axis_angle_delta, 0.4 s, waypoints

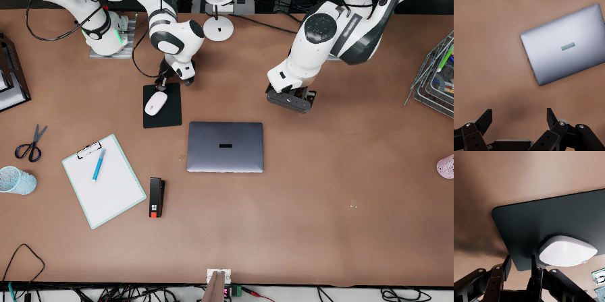R 221 -278 18, 13 -57 -81, 99 -1 17, 37. L 420 225 224, 0 0 -100, -36 -93 0, 88. Camera 858 28 1039, -31 0 -95, -1 100 0

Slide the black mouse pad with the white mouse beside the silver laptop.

right position: 1.5 0.2 -1.4; rotation: 0.15 0.99 -0.06 2.6; gripper: 3.8
left position: 0.0 0.0 0.0; gripper: 8.9
